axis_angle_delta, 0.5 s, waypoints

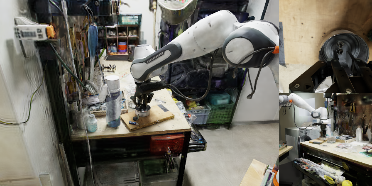R 675 0 42, 0 -1 -100, 26 96 -1, 22. Camera 74 631 564, 63 -64 -44, -71 -70 1

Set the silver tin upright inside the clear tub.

position: 0.0 0.1 -0.1; rotation: 0.25 0.83 -0.49 0.6; gripper: 2.9
